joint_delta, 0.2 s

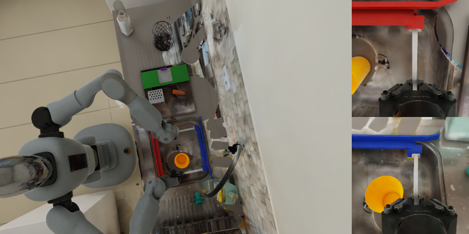R joints 44 53 -109 106 142 -3 41, 557 -197 -11, 53 0 -85, 1 -100 1, 10. L joints 143 72 -81 -81 7 -24 51, 562 59 -16, 17 0 -98, 1 100 0, 10. Camera 537 16 1456, 3 9 -100, 98 -19 1

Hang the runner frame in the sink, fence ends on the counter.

R494503500496496506498490 L503500500503503503499490
